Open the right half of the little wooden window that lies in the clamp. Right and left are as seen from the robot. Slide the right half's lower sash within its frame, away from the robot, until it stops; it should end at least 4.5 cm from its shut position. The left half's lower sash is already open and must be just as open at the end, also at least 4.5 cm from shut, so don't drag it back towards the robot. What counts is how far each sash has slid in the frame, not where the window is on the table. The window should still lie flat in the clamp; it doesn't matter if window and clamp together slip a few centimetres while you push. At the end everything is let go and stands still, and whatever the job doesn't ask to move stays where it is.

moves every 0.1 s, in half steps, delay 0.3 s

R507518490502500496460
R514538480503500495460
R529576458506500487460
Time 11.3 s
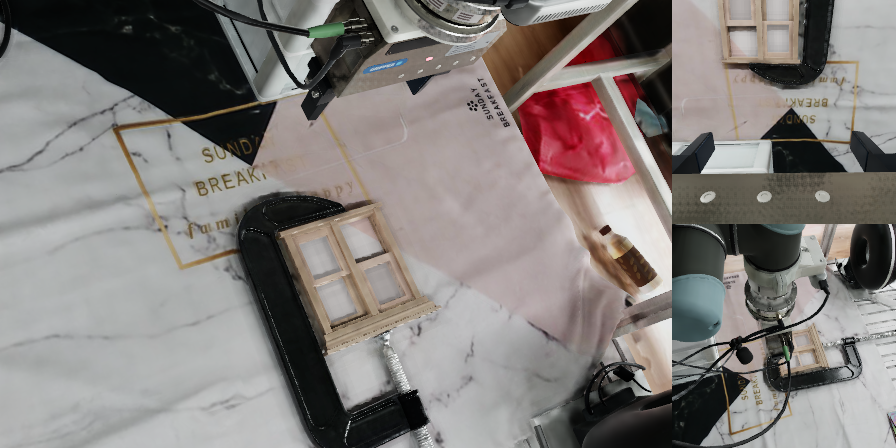C557 R561631348500600500589500545111

R538608443508500484460
R546636431510500478460
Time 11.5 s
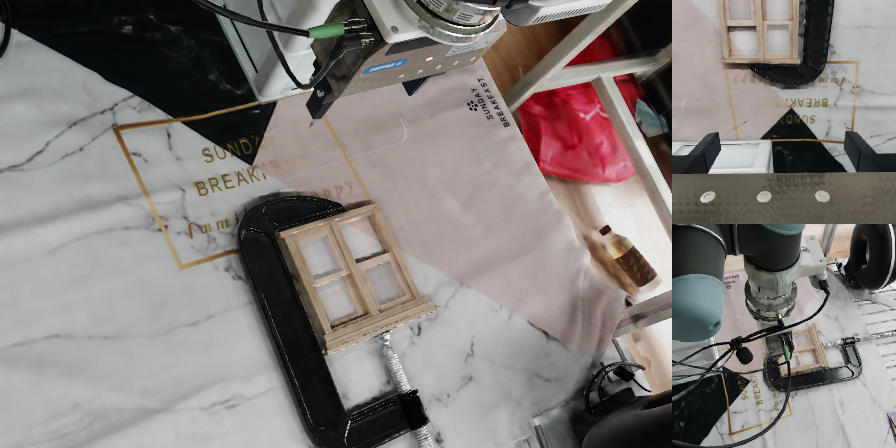C557 R561631348500600500589500545101

R548654425513500477460
R547666427514500476462
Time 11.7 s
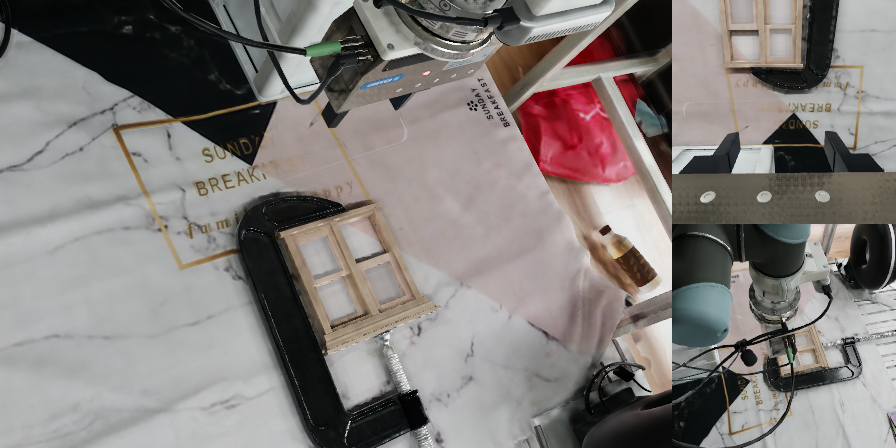C557 R563635346503600501589497545062

R546672431514500476475
R538670443512500475492
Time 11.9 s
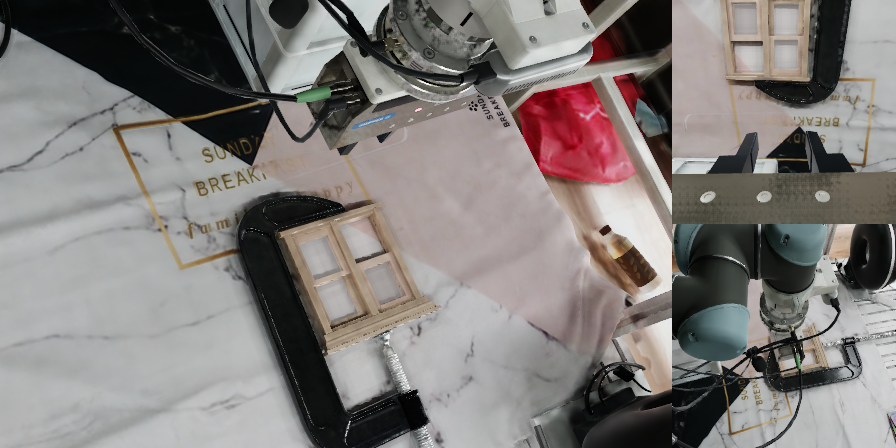C557 R565643342507600503589492545032

R531666453511500476500
R522634468509500480500
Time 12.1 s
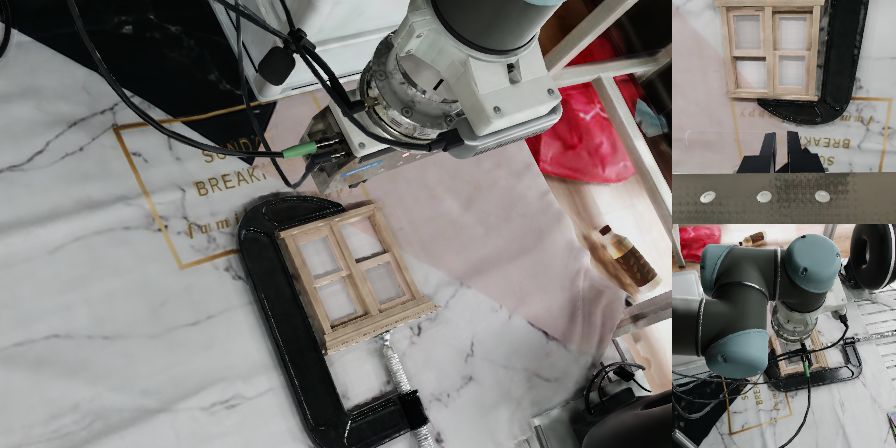C557 R568653338512599506589487544005

R514606480507500486500
R507568490504500491500
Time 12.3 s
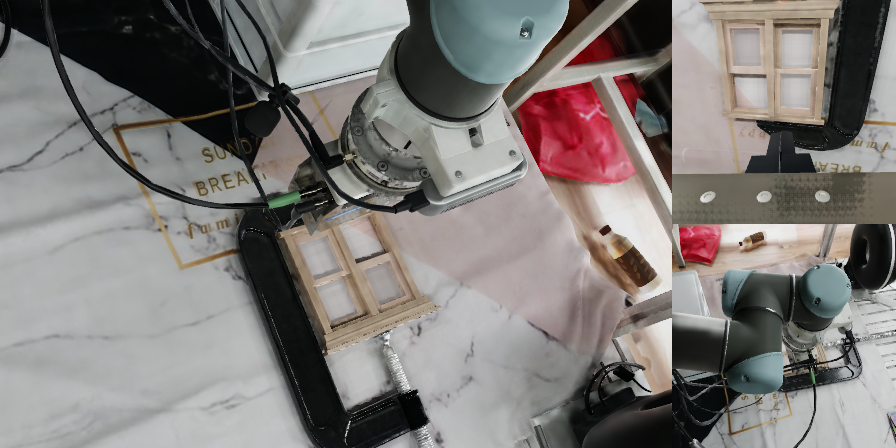C557 R571663334517598509588481544000

R503540495503500495500
R501522498
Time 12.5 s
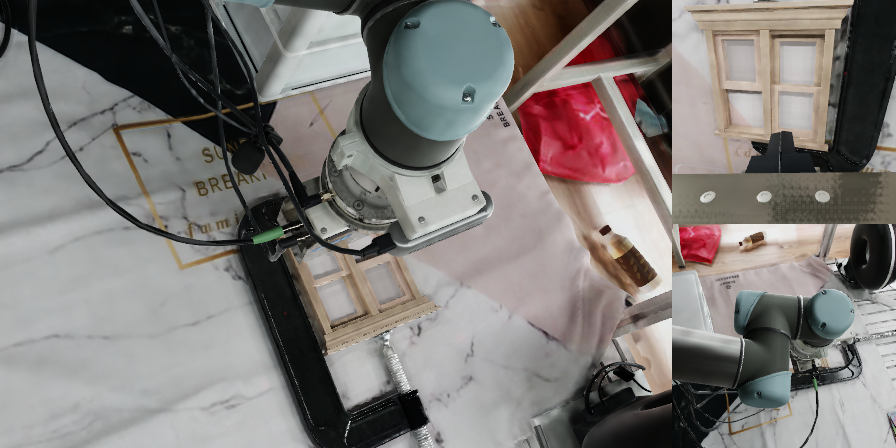C557 R573672331521597511587476544000

R499512497
R499506497
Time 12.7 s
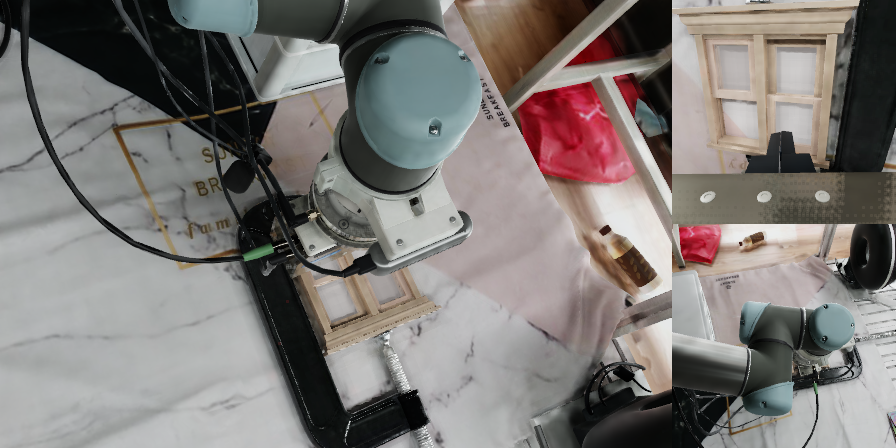C557 R573676331523597512586474543000

hold
hold
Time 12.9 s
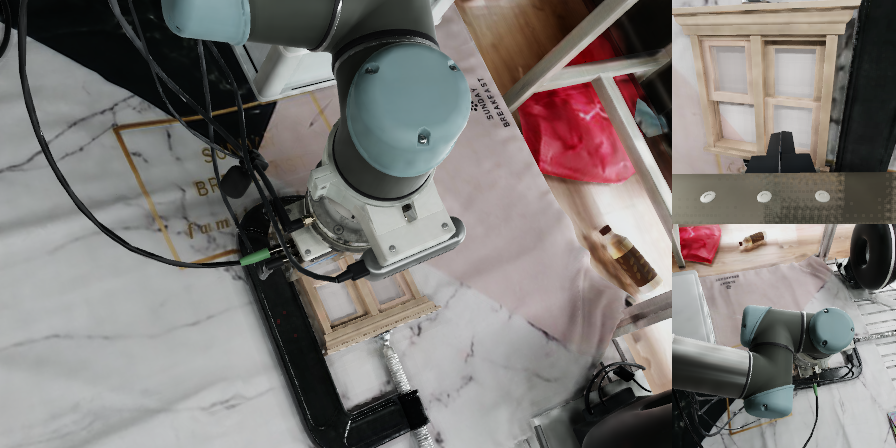C557 R573678331524596512586473543000

hold
hold
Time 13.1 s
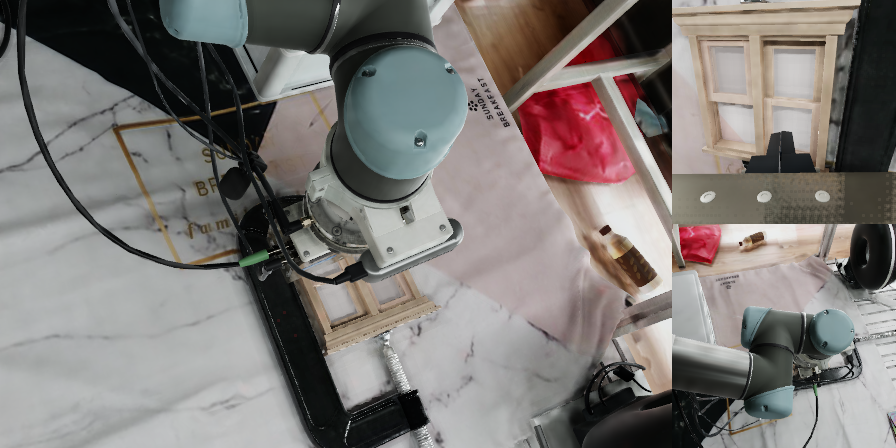C557 R573678331524596512586473543000

hold
hold
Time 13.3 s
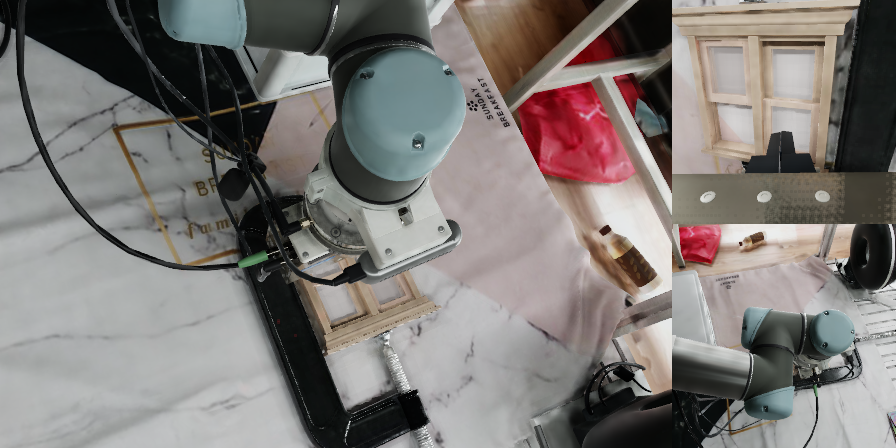C557 R573679330524596512586473543000

R502508501
R502518501
R502528501
R501536503
R501534503
R501532503
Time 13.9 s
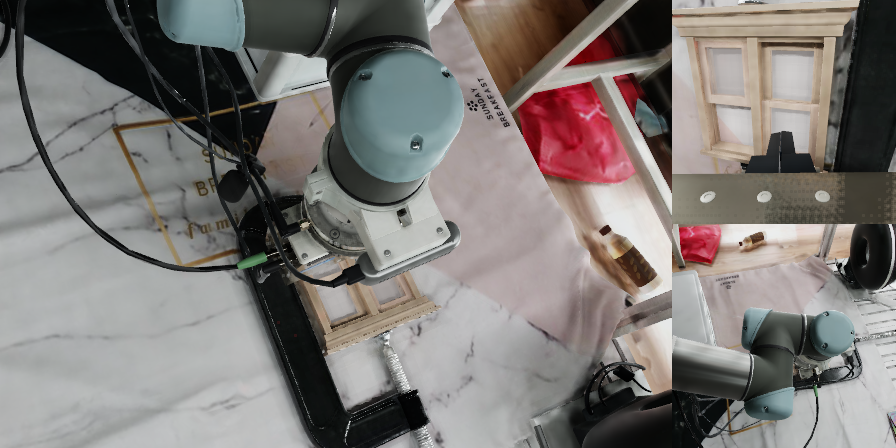C557 R573679330524596512586473543000

R501526503
R501522503
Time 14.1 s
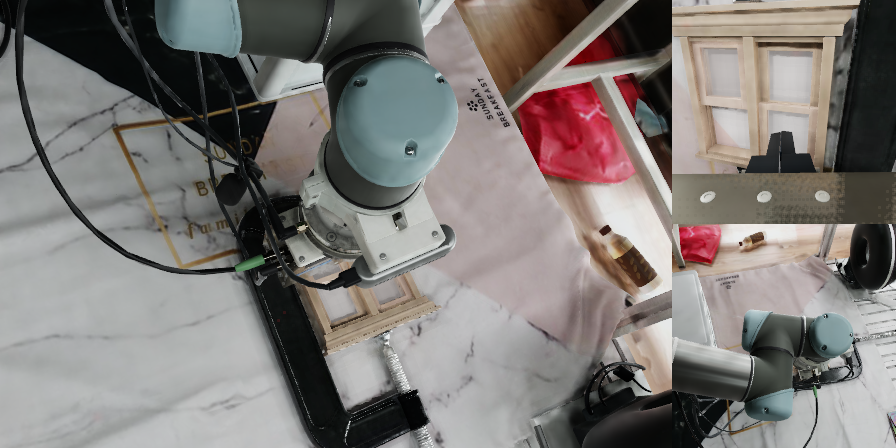C557 R573681330524596512586473543000

R504514497
R505510494
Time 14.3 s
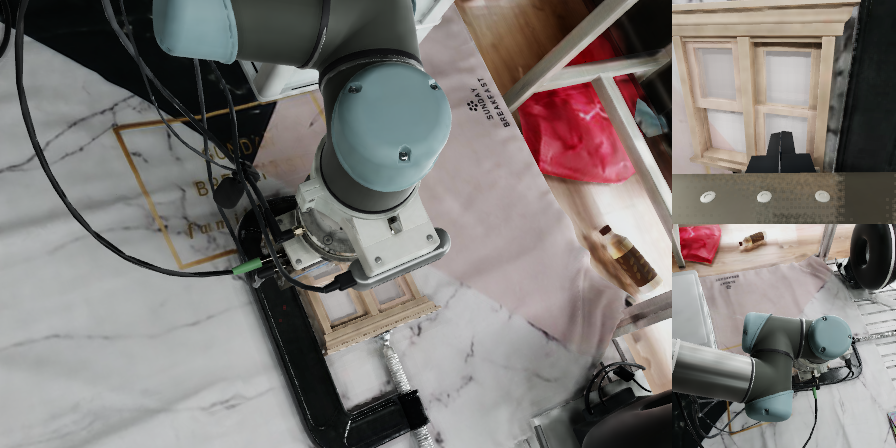C557 R573683330524596512586473543000

R511506485
R516506476
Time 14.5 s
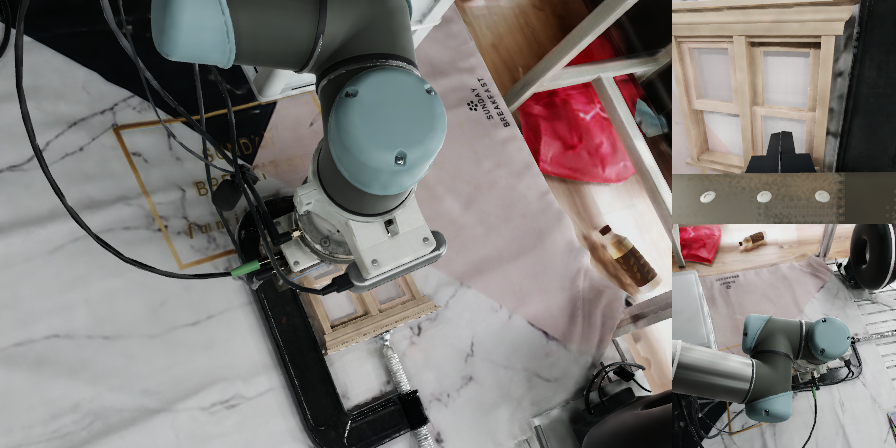C557 R573684330524596512586473543000

R521504466
R524504458
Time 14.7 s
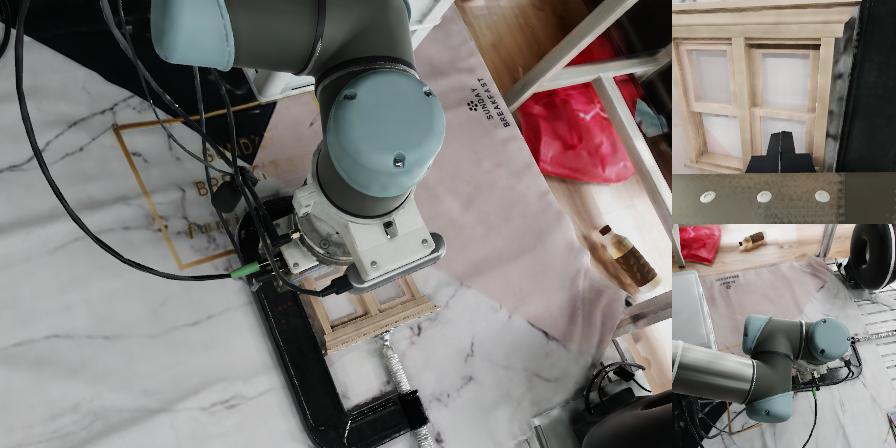C557 R573685330525596512586473543000

R526504455
R527504451
